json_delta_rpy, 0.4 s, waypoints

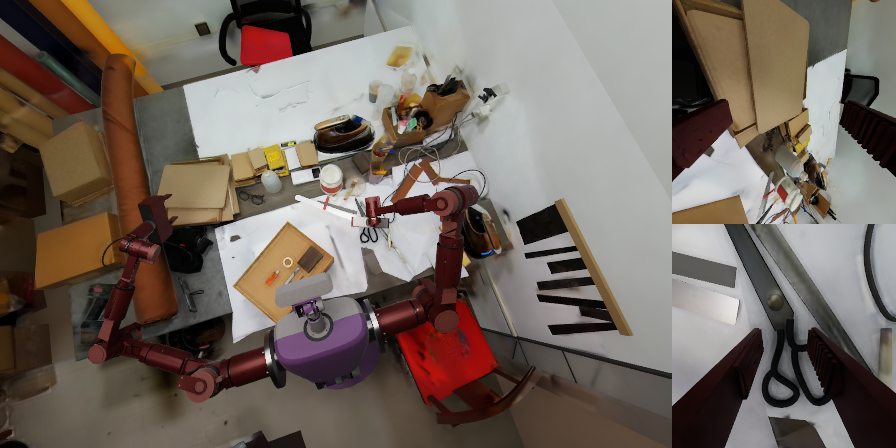R 404 -318 39, 19 -7 -98, -35 -94 0, 37. L 662 466 267, 62 -17 -76, 73 -23 65, 92. Camera 139 -80 1417, 22 -7 -97, -29 -96 0

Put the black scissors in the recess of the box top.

{"right": {"position": {"x": 4.9, "y": 1.3, "z": -18.4}, "rotation": {"roll": 0.0, "pitch": 0.0, "yaw": 0.5}, "grip": 0.41}, "left": {"position": {"x": 0.1, "y": 0.2, "z": 0.2}, "rotation": {"roll": 0.0, "pitch": 0.0, "yaw": -0.1}}}
